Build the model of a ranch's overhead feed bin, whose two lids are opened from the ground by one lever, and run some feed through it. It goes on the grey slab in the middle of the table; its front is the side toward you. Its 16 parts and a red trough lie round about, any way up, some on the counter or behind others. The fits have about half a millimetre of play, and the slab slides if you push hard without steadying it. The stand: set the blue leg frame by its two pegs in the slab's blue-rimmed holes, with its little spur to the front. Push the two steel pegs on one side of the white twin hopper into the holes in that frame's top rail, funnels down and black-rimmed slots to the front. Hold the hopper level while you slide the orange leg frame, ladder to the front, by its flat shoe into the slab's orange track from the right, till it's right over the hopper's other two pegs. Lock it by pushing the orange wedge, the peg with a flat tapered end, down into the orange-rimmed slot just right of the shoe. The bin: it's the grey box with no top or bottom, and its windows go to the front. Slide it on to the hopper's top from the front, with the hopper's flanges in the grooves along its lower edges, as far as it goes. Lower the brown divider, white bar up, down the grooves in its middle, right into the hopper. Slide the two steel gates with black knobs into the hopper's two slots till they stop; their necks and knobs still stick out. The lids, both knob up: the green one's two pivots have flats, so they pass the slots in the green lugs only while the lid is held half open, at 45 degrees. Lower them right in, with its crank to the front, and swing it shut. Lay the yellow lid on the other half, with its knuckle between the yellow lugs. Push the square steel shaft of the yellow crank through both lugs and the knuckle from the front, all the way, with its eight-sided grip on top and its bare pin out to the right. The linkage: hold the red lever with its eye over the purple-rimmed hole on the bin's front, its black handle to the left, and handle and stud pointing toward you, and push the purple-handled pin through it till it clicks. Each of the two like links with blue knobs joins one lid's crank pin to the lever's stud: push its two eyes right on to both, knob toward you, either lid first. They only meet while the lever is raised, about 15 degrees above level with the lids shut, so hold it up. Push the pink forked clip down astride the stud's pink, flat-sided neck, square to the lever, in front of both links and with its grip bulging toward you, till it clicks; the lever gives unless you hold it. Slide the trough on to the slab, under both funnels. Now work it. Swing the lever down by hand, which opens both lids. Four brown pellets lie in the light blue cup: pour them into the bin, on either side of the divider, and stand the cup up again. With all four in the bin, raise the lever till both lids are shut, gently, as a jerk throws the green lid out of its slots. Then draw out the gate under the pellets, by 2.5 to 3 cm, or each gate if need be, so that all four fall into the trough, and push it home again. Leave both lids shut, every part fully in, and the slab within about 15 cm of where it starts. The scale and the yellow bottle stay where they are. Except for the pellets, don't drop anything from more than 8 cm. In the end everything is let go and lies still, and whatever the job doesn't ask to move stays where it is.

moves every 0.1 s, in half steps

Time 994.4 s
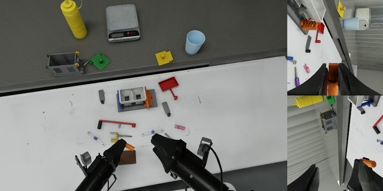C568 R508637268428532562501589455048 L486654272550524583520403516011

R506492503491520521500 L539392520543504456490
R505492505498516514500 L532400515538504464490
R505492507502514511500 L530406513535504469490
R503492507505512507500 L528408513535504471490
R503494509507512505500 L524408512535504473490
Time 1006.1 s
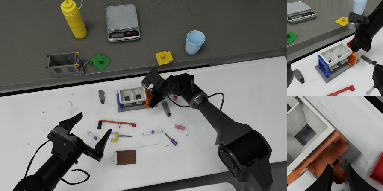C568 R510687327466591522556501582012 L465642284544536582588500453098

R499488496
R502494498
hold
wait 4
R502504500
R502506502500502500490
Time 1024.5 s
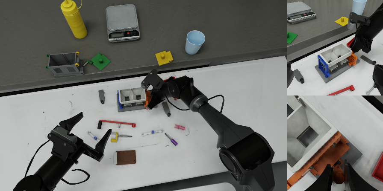C568 R509687326466591524559500581012 L465642284544536582588500452098

R502506498
hold
hold
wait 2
R500502500
R500504500
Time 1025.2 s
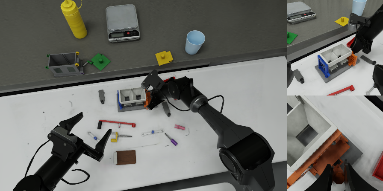C568 R510688326466591525559500581012 L465642284544536582588500452098

R500506500
R500508502
R500508502498500500490
R500510500
R500512500
R500514500
R498512502
R498512502
R496512501
R494512501
R493512503496498499490
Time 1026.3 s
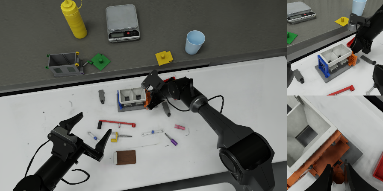C568 R509688326466591525559500581012 L465642284544536582588500452098

R491512503
R494512501
R496514499
R496514499
R496514499
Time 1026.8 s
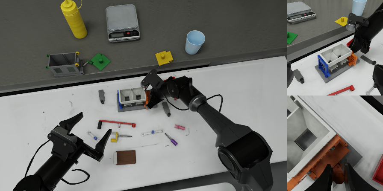C568 R508689327466591525559500581012 L465642284544536582588500452098

R498512500
R498508500
hold
R500500500
R500500502
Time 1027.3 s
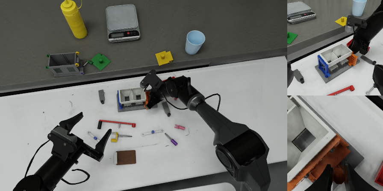C568 R508690327466591523559501581012 L465642284544536582588500452098

hold
R502500502
R502502500
R502504498
R502504498
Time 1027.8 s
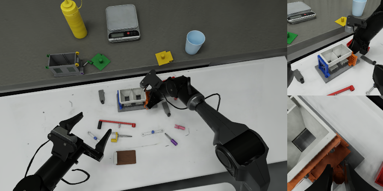C568 R508691327466591523558501581012 L465642284544536582588500452098

R502506500
R502506500
R502506500
R502508502
R502510502
R502510502
R502510500
R502510500
R504514499
R505520497500502498490
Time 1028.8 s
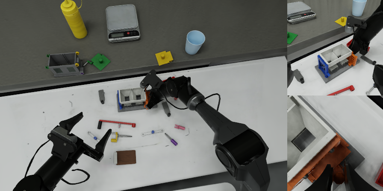C568 R508691327466591523558502581012 L465642284544536582588500452098

R507524495499502496490
R507526493497500495490
R507526493
R507526493
R507526493
R507526493
R507526493
R507526493
R507526493
R507526493
R507522493
R505518495
R505514495
R505512497
R505508497
R502506498498500498490
R502502498
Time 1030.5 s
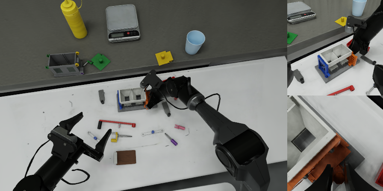C568 R508691327466591523558502581012 L465642284544536582588500452098

R502500500
hold
R502502500
R502504500
R502504502
R502506500
R502506498
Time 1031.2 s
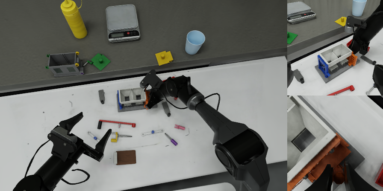C568 R508691327466591522558502581012 L465642284544536582588500452098

R502506498
R503506496
R502508498
R502510498
R502512498
R502514498
R503516496
R505520495498502498490
R505522493497502495490
R508526491495500495490
R508528489495500495490
R508532487495500495490
R508532487495500495490
R508530489495500495490
R508530489495500493490
R508530487495500493490
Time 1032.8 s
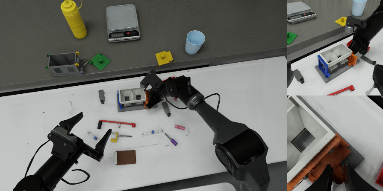C568 R508691327466591523559502581012 L465642284544536582588500452098

R508530487495500495490
R508530487495498495490
R508530487495498495490
R508530487495498493490
R508526489495500495490
R508524491495500495490
R506520491495498495490
R506518491495498495490
R507514493495498495490
R505512493497498495490
R505508495497500495490
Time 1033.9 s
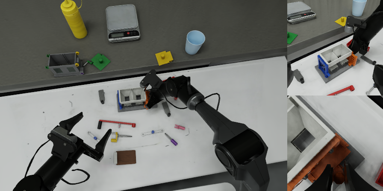C568 R508691327466591522559502581012 L465642284544536582588500452098

R505506495497500495490
R505504497
R503500496
R505502495
R505504495
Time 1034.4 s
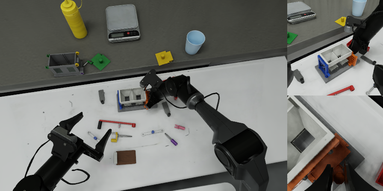C568 R508691327467592522559503580012 L465642284544536582588500452098

R505504495
R505506495
R505506495
R503506496
R504506499
R504508499
R502508498
R504510499
R505512497
R505512497
R505514497
R505516497
R505518495
R507522493497498495490
R509526491495498493490
R510530487495498493490
R510532485493498493490
R511536483493498493490
R510536485493498493490
R510536485493498493490
R510534485493498493490
R510534485493498493490
R510534485493498493490
R510534485493498493490
R512534486493498493490
R512534486493498493490
R510530485493498493490
R510524487493498493490
R508520489495498495490
R508518489495498495490
R508514489495498495490
R508510491497498495490
R507506493
R505502493
R505498493
R505494495498500498490
R502492498
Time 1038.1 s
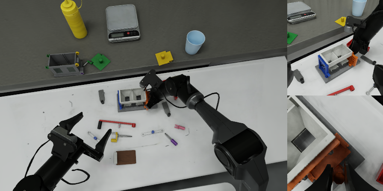C568 R508691327467592520559503581012 L465642284544536582588500452098

R500488500
R502484500502500500490
R500482502
R500480502
R500478502504500499490
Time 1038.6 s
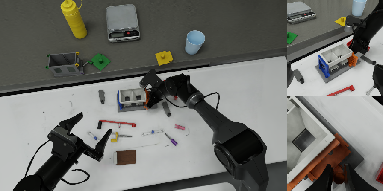C568 R508690326468592520559503581012 L465642284544536582588500452098

R500478502
R500480502
R500480502
R500480502
R500480502
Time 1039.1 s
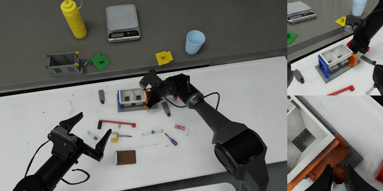C568 R508690326468593520559503581012 L465642284544536582588500452098

R500484502
R498490502
R498496502
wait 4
R502500498502500502490
R505502497504502503490
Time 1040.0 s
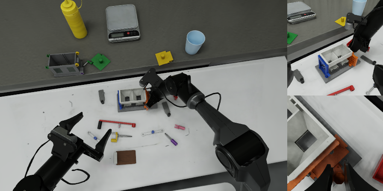C568 R508687327468592522559501581012 L465642284544536582588500452098

R507504493
R508508491504504503490
R508510491
R508508491504502503490
R503508492
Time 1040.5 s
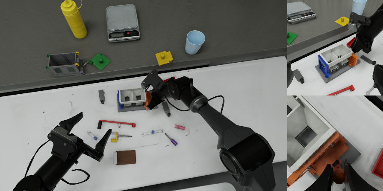C568 R510687325468591525560500580012 L465642284544536582588500452098

R501508496
R500508498
R501508496
R501508496
R500508498
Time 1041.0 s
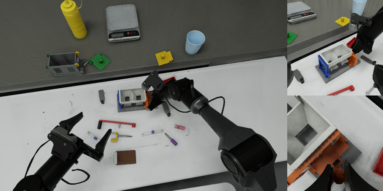C568 R510688325467591525561500579012 L465642284544536582588500452098

R500504500
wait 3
R500504500
R500506500
R500508500
R500510500498502500490
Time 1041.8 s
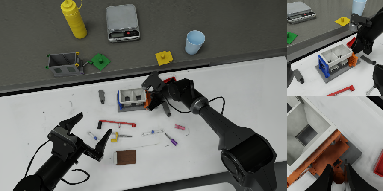C568 R510688325467591526561500580012 L465642284544536582588500452098

R500510500
R500512500
R500514500
R500516500
R498516500
R496514499496500501490
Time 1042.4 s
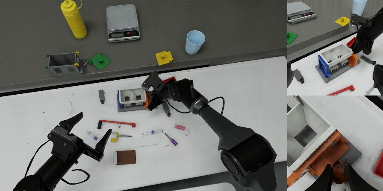C568 R510688325466590526561500579012 L465642284544536582588500452098

R496514499
R496514499
R496514501
R496512501
R496514501
R496514501
R495514503
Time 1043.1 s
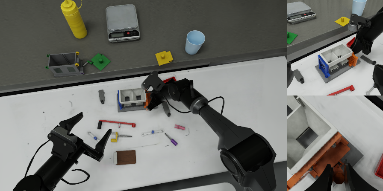C568 R509688325465590526561501579012 L465642284544536582588500452098

R495514503
R498516502
R498516502
R498516502
R498516502
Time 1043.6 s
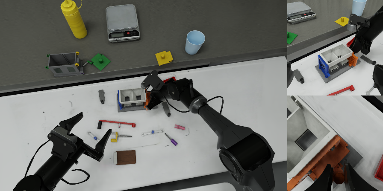C568 R509689326465590526561501579012 L465642284544536582588500452098

R498514502
R500514502
R500512500
R500508498
R502504498
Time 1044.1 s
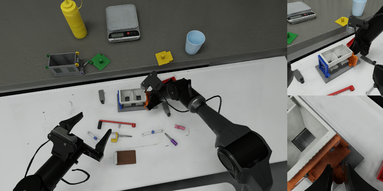C568 R509691326466591525561501579012 L465642284544536582588500452098

R503506496
R502506498
R502508498
R502508500
R502508502
R502510500
R502510500
R502510500
R502512500
R504516499498500498490
R505520495
R507524493497500495490
R508528491495500495490
R508528491495500495490
R508528491495500495490
R508528491495500495490
R508528491495500495490
R508526491495500495490
R508528491495500495490
R508526491495500495490
R508526491495500495490
R507522493497500495490
R505518495
R505516495
R505512495
R503508496
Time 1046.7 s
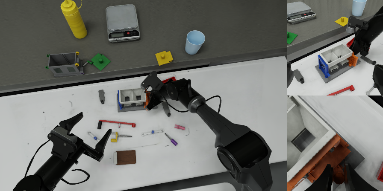C568 R508691326466591525561501579012 L465642284544536582588500452098

R503506496
R502502498496500497490
R502500498
hold
R502504500
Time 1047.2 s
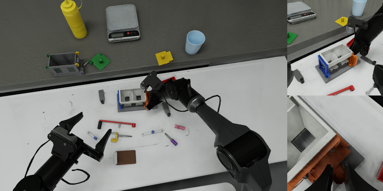C568 R508691326466591524561501579012 L465642284544536582588500452098

R502504500
R502504500
R502506498
R504506499
R505506497
R503506496
R503508496
R503510496
R503512496
R502512498
R505516497
R505520495
R507522493496500497490
R508526491495500495490
R508528489495500495490
R510532487493500495490
R508530487493500495490
R508530487493500495490
R508530487493500495490
R508530487493500495490
R508530487493500495490
R508530487495500495490
R508530487493500495490
R508530487493500495490
R508526487495500495490
R508522489494500497490
R508520491
R508518491
R507514493497500495490
R507512493
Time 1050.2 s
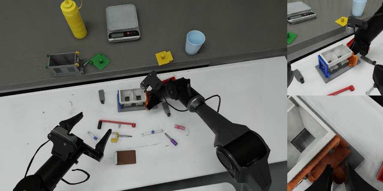C568 R508691326467591524561502579012 L465642284544536582588500452098

R507510495
R505506495498500498490
R505504495
R505502497
R505502495
R505504495
R505506493
R505506493
R505506495
R505506497
R505508497
R504508499
R504510499
R505510497
R505512497
R505514497
R505516497
R505516497
R507520495
R508524491497498495490
R510528489495498495490
R510530487495498495490
R510534485493498495490
R513538484493498493490
R513536484493498493490
R513536484493498493490
R513536484493498495490
R512536486493498495490
R513536484491498492490
R512536486491498492490
R512536486491498492490
R512536486493498493490
R510530485493498495490
R510526487493498495490
R508522487493498495490
R508518489495498495490
R508514489495498495490
R508510491495500495490
R508508491
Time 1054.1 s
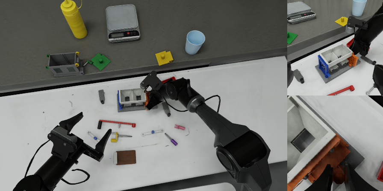C568 R508691326467591525562501579012 L465642284544536582588500452098

R505504493496500497490
R505500493
R505496495
R503492494
R503488496498500500490
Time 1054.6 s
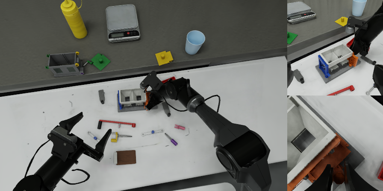C568 R509691326467592524562502579012 L465642284544536582588500452098

R502484500
R500480502
R500478502
R500476502500498500490
R499478504
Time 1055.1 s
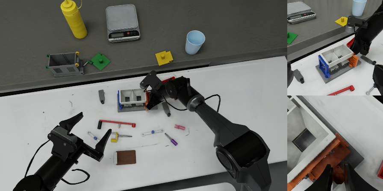C568 R509690325468592522561502579012 L465642284544536582588500452098

R499482504
R499484504
R499486504
R499486504
R499486504
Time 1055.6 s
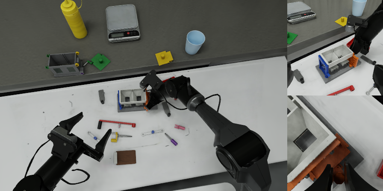C568 R509689325468592522561502579012 L465642284544536582588500452098

R501488504
R501490504
R499492504
R500492502
R500492502
R500492502
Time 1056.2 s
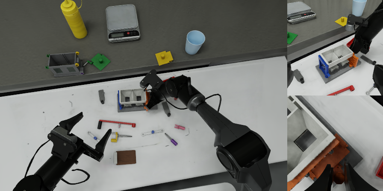C568 R509689325468592522561502579012 L465642284544536582588500452098

R500496502
hold
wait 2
R500502498
R503502494502502500490
R505502493
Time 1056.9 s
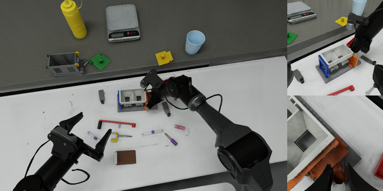C568 R509688326468592523561502579012 L465642284544536582588500452098

R506504489
R508508487500502500490
R508508487500504500490
R506508489
R501508492
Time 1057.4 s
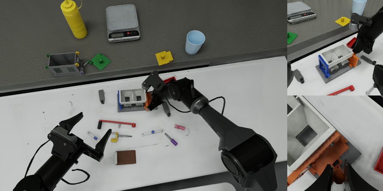C568 R510687324467591525562501579012 L465642284544536582588500452098

R501508494
R499508494
R499508494
R499508494
R499508496
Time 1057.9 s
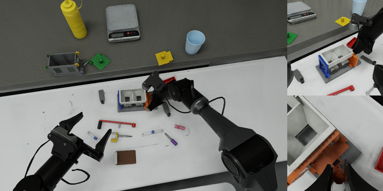C568 R510688324468591525563501578012 L465642284544536582588500452098

R498504498
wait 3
R500504498
R500506500
R500508500
R500508500502500502490
R500510500
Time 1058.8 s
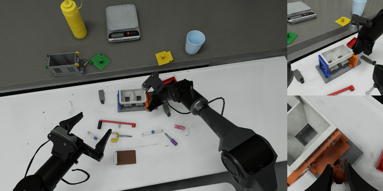C568 R510688324467591525563501578012 L465642284544536582588500452098

R500510500
R500512500
R500514500
R498514502
R496512501
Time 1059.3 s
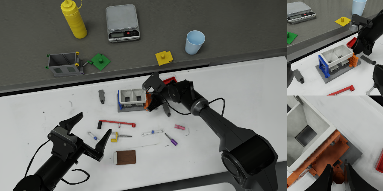C568 R510688324467591526563501578012 L465642284544536582588500452098

R496512499
R494512499
R494514501
R492514501
R493514503
R495514503
R495514505
R495514505
R495514505
R497516504
R497516504
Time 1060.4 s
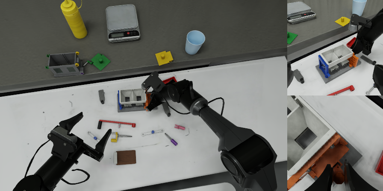C568 R509688325467590527563500578012 L465642284544536582588500452098

R497516504
R495516503
R498514502
R500506500
R502500500
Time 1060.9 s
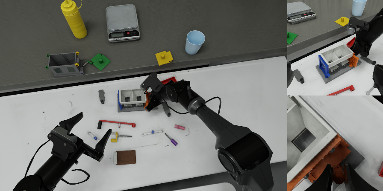C568 R509691325467591526563501578012 L465642284544536582588500452098

R502500498
R504502499
R502504498
R502504500
R502504500
R502506502
R502508502
R502508500
R502510500
R502512500
R504516499
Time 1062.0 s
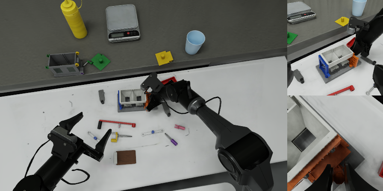C568 R509691325467591526562501578012 L465642284544536582588500452098

R505520497498500498490
R507524493
R508528491496500497490
R508526491
R507526493495500495490
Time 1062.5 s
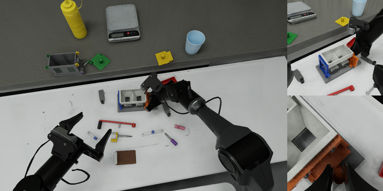C568 R509691325467591526562501578012 L465642284544536582588500452098

R507526493495500495490
R508526491
R508526491
R508526491
R507526493
R507526493
R507522493496500497490
R505518495
R505516495
R505512495
R505510497496502499490
R503506496
R502504498
R502500498498502500490
R502502498
R502504500
R502504500
R502506502
R502506500
R502506498
R503506496
R503508496
R503510496
R503512496
R502512498
R502514498
R503518496
R505520495496502497490
R505524493
R506526491494502497490
R508530489492502497490
R508532487493500495490
R508532487493500495490
R508532487493500495490
R508532487493500495490
R508532487493500495490
R508532487493502495490
R508532487493502495490
R508532487493500495490
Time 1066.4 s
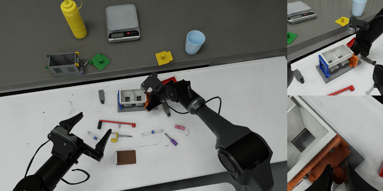C568 R509691325467591525563501578012 L465642284544536582588500452098

R508532487493500495490
R508530487492500497490
R508526489495500495490
R506522491495500495490
R506518491495500495490
R505514493494500497490
R505510493494500497490
R503508494494500497490
R503504494495500495490
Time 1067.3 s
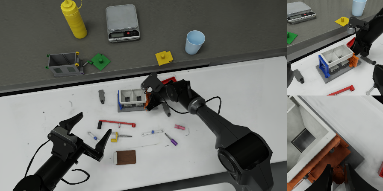C568 R509691325467591525563501578012 L465642284544536582588500452098

R503502496494500497490
R503502494
R503504492
R505506493
R505506493
R503506494
R503508494
R505508497
R502508498
R503508496
R505510497
R505512497
R505514497
R505514495
R503516494
R505520493496500497490
R508522491495500495490
R508526489493500495490
R508530487493500495490
R510532485491500494490
R511536483491500492490
R511536483491500492490
R511536483491500492490
R511534483491500492490
R511534483491500494490
R511534483491500494490
R511536483491498492490
R511534483491498492490
R511534483491498492490
R508520489494500497490 L490494527502490502493
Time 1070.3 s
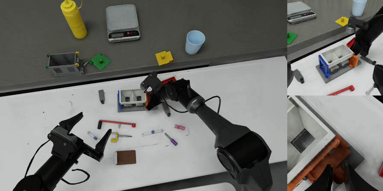C568 R509691325467591524563502577012 L465642284544536582588500452098

R505504497500500500490 L477490555503482505493
R504500499 L474490559503482505500
R504502499500500500514 L470492564503478507491
R504502499500500500510 L471490568503476509491
R504502499500500500507 L468488572502474511495
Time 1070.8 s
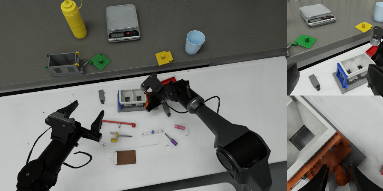C568 R509693324468592523563502577021 L458640297529536589595503468083

R506486501 L466488574500472512490
R508474501 L466486576498470514490
R510470500 L472486562498476514495
R514456498 L472482562496476512491
R517442497 L471476566494476511491
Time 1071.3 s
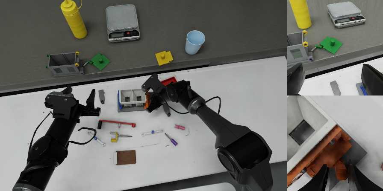C568 R511692323469592522563503578021 L450640312507542591599507489067

R515442496 L479474557494480511495
R519430483509502508510 L477476555491482509490
R521420467514500514510 L475474557489482506491
R519424469516500517506 L478470551491486507495
R517418468523500524513 L475470553491488505490
